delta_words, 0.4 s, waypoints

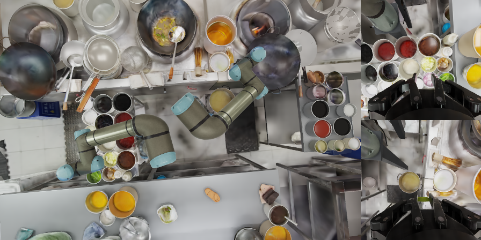R 421 1108 376, 0 100 2, -14 -2 99, 37. L -526 1107 -217, 0 100 0, -3 0 -100, 47. Camera 1349, 3 100 4, 100 -3 0

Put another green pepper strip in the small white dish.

R right 100 near 140 tipnear 1 cw 17 close 1 L left 60 away 150 cw 21 close 1
